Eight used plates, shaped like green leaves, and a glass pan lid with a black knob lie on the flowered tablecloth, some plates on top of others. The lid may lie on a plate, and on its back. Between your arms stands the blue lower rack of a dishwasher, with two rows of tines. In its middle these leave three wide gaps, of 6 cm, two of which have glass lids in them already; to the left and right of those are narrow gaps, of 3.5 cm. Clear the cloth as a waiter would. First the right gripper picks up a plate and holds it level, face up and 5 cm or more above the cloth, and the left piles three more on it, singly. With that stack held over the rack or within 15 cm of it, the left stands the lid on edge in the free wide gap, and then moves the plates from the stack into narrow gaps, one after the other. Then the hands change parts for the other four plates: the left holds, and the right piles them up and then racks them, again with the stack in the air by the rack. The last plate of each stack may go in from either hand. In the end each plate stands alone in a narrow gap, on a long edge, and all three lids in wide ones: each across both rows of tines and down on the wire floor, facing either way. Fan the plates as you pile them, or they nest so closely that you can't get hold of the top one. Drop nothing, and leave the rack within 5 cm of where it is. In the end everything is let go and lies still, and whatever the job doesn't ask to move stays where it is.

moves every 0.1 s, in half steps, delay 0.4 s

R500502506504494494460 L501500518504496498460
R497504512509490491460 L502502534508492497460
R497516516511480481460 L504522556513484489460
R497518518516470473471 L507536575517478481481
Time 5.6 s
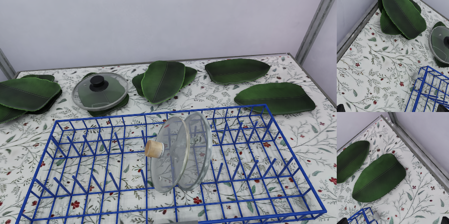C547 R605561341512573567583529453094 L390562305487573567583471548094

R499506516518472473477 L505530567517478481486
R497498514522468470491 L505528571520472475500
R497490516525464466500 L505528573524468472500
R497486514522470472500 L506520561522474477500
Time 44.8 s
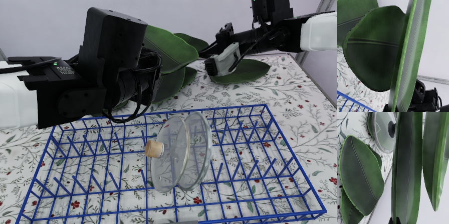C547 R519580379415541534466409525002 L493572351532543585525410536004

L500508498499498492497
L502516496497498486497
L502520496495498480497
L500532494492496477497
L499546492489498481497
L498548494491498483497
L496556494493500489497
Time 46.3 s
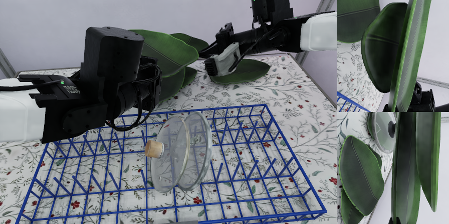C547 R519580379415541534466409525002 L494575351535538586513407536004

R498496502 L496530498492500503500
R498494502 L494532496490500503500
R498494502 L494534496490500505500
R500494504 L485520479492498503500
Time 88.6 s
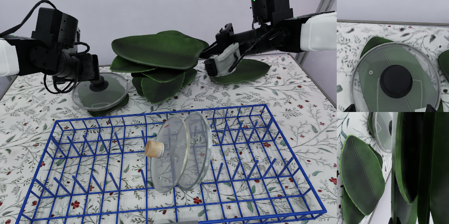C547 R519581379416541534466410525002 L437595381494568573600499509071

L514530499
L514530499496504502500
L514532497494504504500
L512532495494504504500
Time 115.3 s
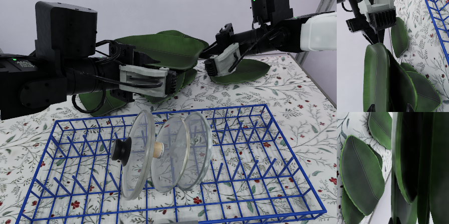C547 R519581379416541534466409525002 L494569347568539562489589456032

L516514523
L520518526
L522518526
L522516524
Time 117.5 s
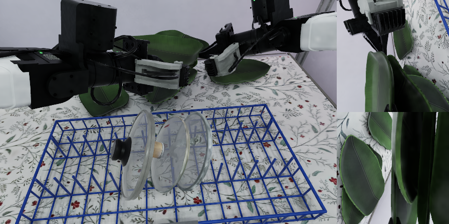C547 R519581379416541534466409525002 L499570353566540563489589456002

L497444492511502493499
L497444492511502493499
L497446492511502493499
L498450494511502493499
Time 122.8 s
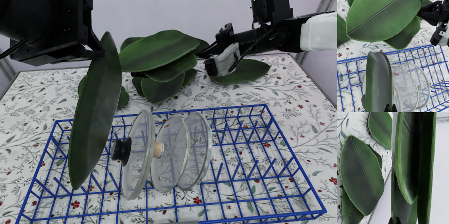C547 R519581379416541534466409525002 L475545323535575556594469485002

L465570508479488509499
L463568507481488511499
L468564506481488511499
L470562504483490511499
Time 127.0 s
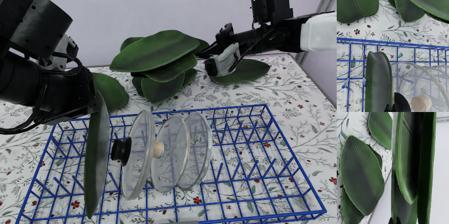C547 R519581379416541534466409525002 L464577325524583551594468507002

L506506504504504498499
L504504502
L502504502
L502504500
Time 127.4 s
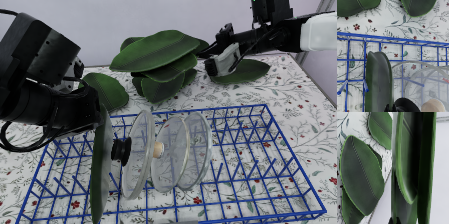C547 R519581379416541534466409525002 L464585325525582551594467507002

hold
L502502500500504500519
L502500500500504500519
L502498500500504500516
hold
L493482487496502504500
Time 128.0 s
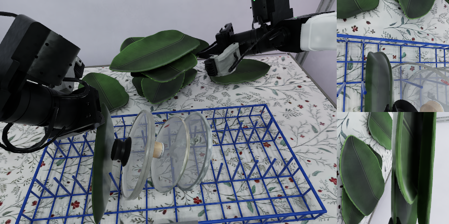C547 R519581379416541534466409525002 L464585325526581552594466506003

L486466477495502508500
L482442473499506514511
L482418473503508518511
L491424489512516529508
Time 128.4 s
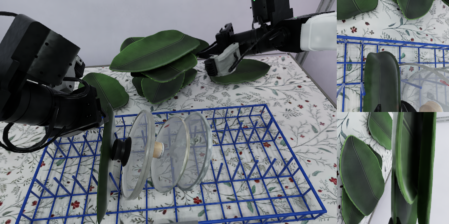C547 R519581379416541534466409525002 L465585325526581553594466506020

L504446498515524539500
L508474503517530549500
L510492507516532555500
L507502511514532557500
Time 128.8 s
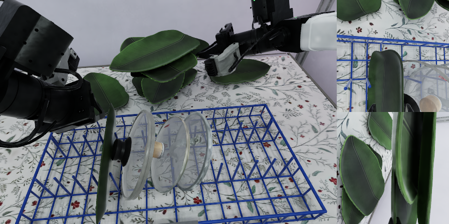C547 R519581379416541534466409525002 L463579324523582552595470505030

L507500511516532557500
L509492511516532555500
L509488511518532555500
L511488511518532555500
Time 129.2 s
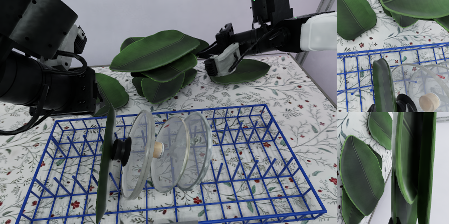C547 R519581379416541534466409525002 L465572325517580558599486490031

L511490513518532555500
L513488513520532556500
L515486515520532554500
L517484515522532554500
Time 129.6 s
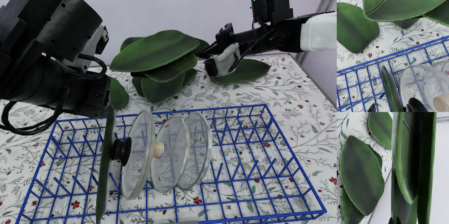C547 R519581379416541534466409525002 L467571326509578562596510475031

L521482518522532552500
L523484520522532552500
L523486520522532552500
L523486518522530552500
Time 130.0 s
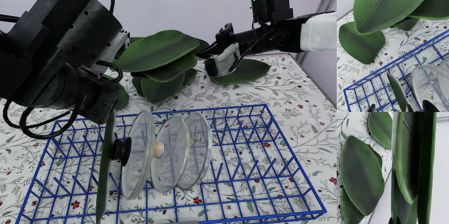C547 R519581379416541534466409525002 L469571328501573568584536460031

L523488518522530552500
L523488516522530552500
L523490514522530552500
L521492514522530554500
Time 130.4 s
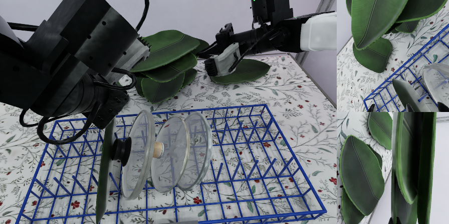C547 R519581379416541534466409525002 L471570329498567574569554453031

L521494512522530554500
L521490510522532554500
L521488510522530552500
L526484508520530550500
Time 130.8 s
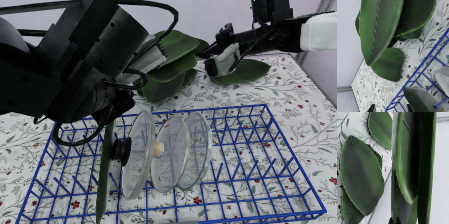C547 R519581379416541534466409525002 L474566331497557582546574451031

L532478506521530546500
L527484514516522531500
L519494517511514521500
L511504521507506513500
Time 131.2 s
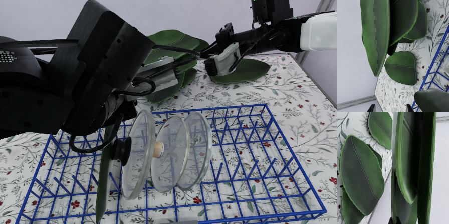C547 R519581379416541534466409525002 L477567333497550587520585452031

L506514523503502510500
L504522522501500508500
L502528524497498508500
L500528526498498506500
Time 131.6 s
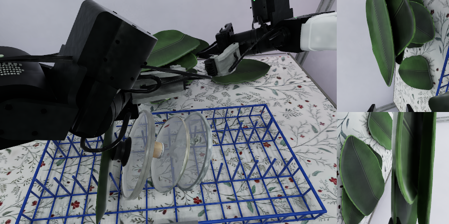C547 R519581379416541534466409525002 L480564334501544590506590456031

L500524524498498506500
L505516518
L507514513
L507510511
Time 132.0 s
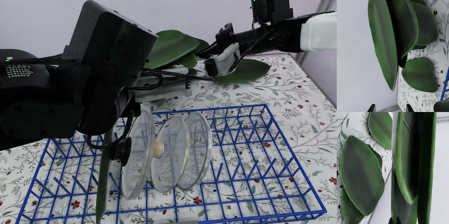C547 R519581379416541534466409525002 L480564336501543590504590457031

L507508511
L507508509
L507508509
L505506508
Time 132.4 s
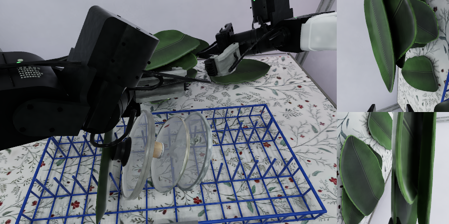C547 R519581379416541534466409525002 L480566338499543590502590457031

L506500506
L504490504
L502490502
L502494500
hold
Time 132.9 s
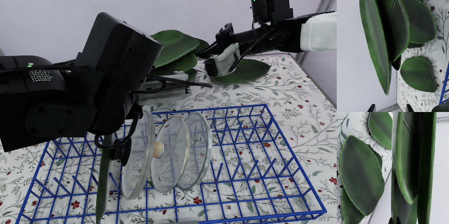C547 R519581379416541534466409525002 L480568339499544590501590456031

hold
L501504510
L503508520500502498500
L503514536
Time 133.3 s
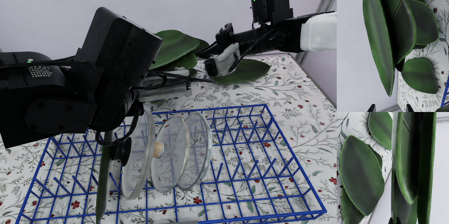C547 R519581379416541534466409525002 L481567339499543590502590457031

L503518548500500498500
L505520548
L505518544
L504508526500500498500
L505500514
L506494506
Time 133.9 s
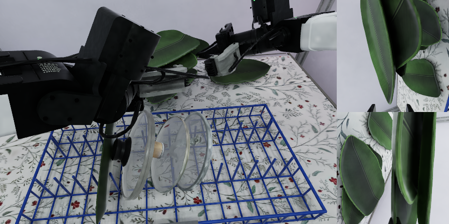C547 R519581379416541534466409525002 L480569345499544590502590456031

L504496502
hold
L502502502
hold
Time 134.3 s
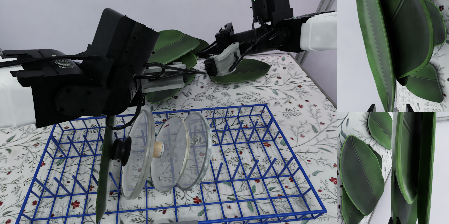C547 R519581379416541534466409525002 L480571349498544590503590456031

L502502504
L503504512
L502506522
L502510530
L500514532
L498510522
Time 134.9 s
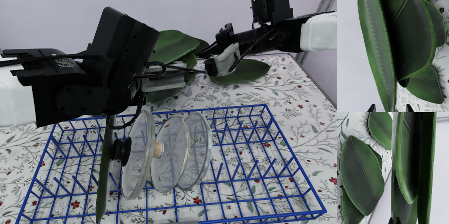C547 R519581379416541534466409525002 L481571349499544590503590456031

L499504512
L502496502502502500469
L502494500502502498469
L502496500502500500483
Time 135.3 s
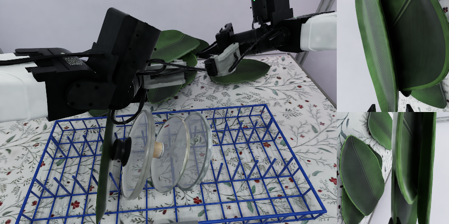C547 R519581379416541534466409525002 L480573354498545590503590456031

L500494500
L498492500
L498492500
L498492500
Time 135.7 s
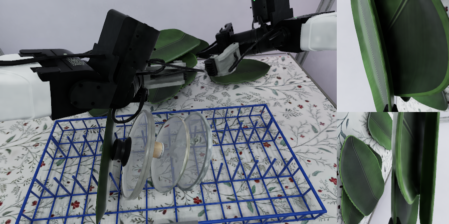C547 R519580379415541534466409525002 L481574354499545589502589455003

L498492500
L494488494498498500498
L491484489494498502498
L491468489492498501498
L493452487492498499498
L495456490494498498498
L497468490
L497482492
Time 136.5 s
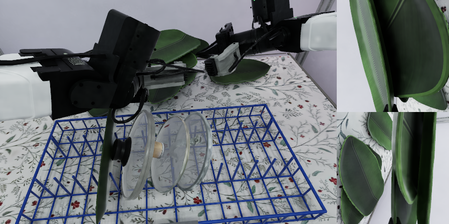C547 R519580379415541534466409525002 L480574354499546589501589454003

L497488492
L498484494
L500480496500500494498
L500478498500500494498
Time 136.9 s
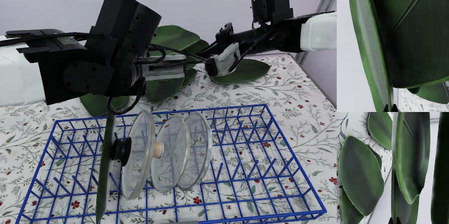C547 R519580379415541534466409525002 L480570354497548588500588452003

L500478498502500494498
L502482498
L500488498
L500490498
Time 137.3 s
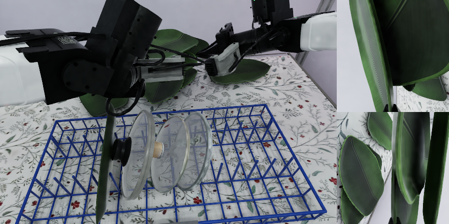C547 R519580379415541534466409525002 L479571353497550587500587450003

L498490498
L500490498
L498490498
L498494500
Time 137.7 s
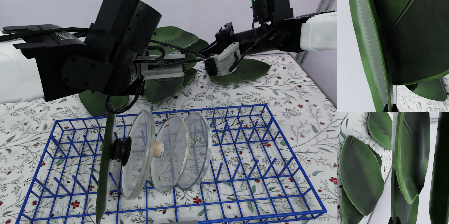C547 R519580379415541534466409525002 L480570353497549587501587451003

hold
L500504500
L502508500
L502506500
L500506502
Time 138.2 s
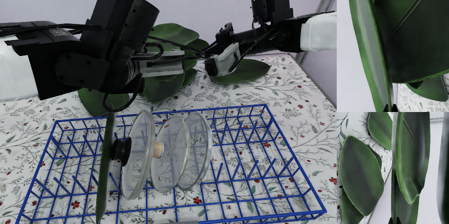C547 R519580379415541534466409525002 L479568353498549587502587451003

L500506502
L500506502
L502506500
L502506500
L497488492498498496498
L489468483499496490498
L479464458492490477498
L467458433486484467498
L466458421483480455498
L468470417482478451498
L476492420478478450498
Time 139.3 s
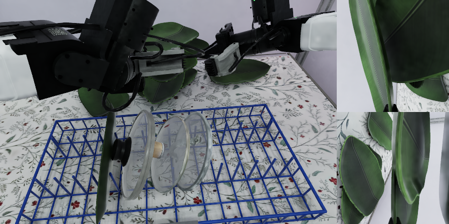C547 R519580379415541534466409525002 L479567352498549587504587451003

L479514424473478454498
L481528426471478454498
L481528426471480454498
L481526424473480454498
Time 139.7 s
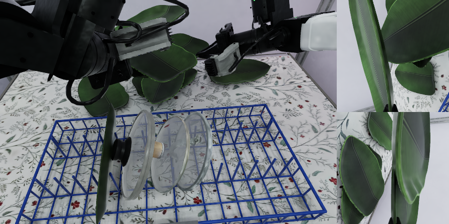C547 R519580379415541534466409525002 L474556344502551586528582451003

L481518424473478452498
L483518425475478452498
L485522425473478452498
L483530425473478454498
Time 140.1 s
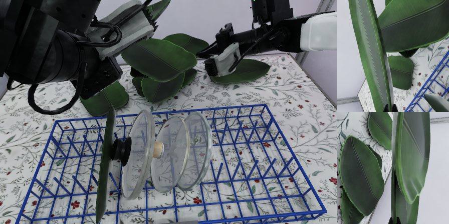C547 R519580379415541534466409525002 L471556335506558581552568448003

L485532427473478454498
L487532429475478452498
L491530431475480452498
L493530433475480452498
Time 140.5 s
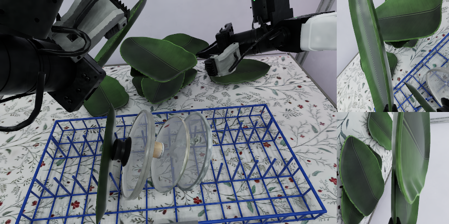C547 R519580379415541534466409525002 L468555326513561578573548450003

L496528438478478450498
L498528440478478450498
L498530440478478450498
L496532440478478450498
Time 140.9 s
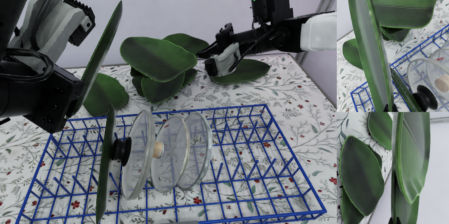C547 R519580379415541534466409525002 L465557316520564574586524456003

L494534439479476452498
L499530456484482467498
L503532462487490479498
L504534470493496491498
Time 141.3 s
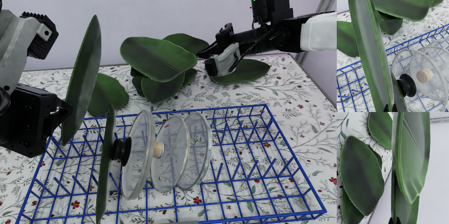C547 R519581379415541534466409525002 L462559306528564571594498465003

L502540470494498498498
L500538470
L500530478496500504498
L497528486
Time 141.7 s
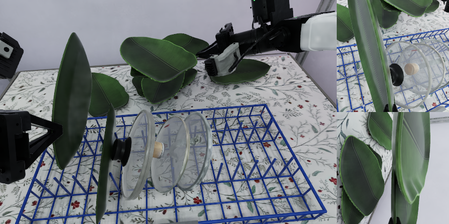C547 R519581379415541534466409525002 L461562299535563570594477474003

L495528488500498506498
L493530485499498508498
L495530486499500508498
L495524492499498508498
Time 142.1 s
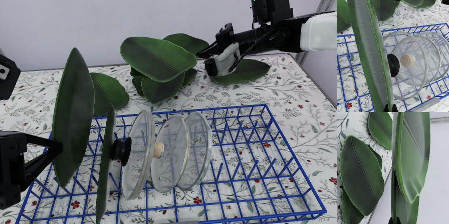C547 R519581379415541534466409525002 L461564294538563568593473473003

L494522498501498510498
L496522500501498510498
L496522500501498512498
L496520502501498512498
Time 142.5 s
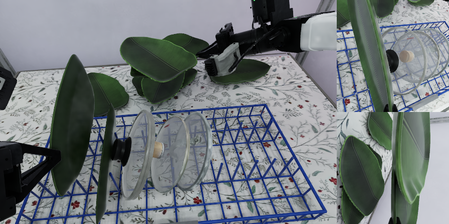C547 R519581379415541534466409525002 L461566292539563567592472473003

L496520502501498512498
L496520502499498512498
L496520502499500510498
L498518500497500510498
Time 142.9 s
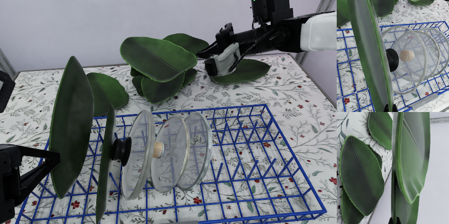C547 R519580379415541534466409525002 L461566291539563567592471474003

L498512500498502506498
L498506500
hold
hold
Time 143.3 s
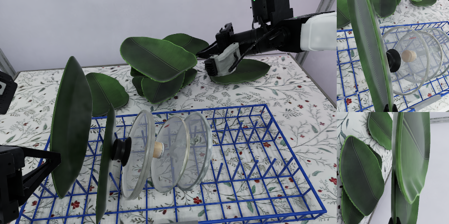C547 R519580379415541534466409525002 L461567292537563568593473474003

hold
hold
hold
hold
